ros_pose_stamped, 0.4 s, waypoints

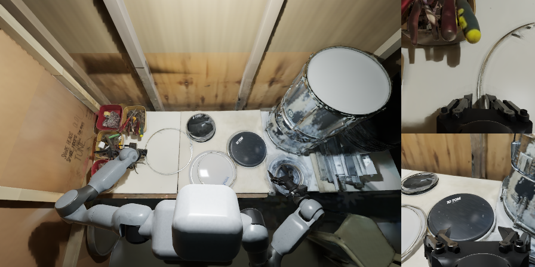R 297 -449 183, 75 31 -59, 37 -93 -2, 89. L 438 387 15, 42 -1 -91, -4 -100 -1, 27. Camera 59 -26 1381, 35 2 -94, 3 -100 -1
right_pose: {position: {x: 0.2967, y: -0.4490, z: 0.1834}, orientation: {x: -0.877, y: -0.163, z: -0.443, w: 0.092}}
right_gripper: {position: 0.0894}
left_pose: {position: {x: 0.4377, y: 0.3874, z: 0.0151}, orientation: {x: 0.976, y: -0.018, z: 0.216, w: 0.001}}
left_gripper: {position: 0.0266}

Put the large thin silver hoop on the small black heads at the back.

left_pose: {position: {x: 0.4370, y: 0.3876, z: 0.0102}, orientation: {x: 0.976, y: -0.017, z: 0.215, w: 0.002}}
left_gripper: {position: 0.0259}
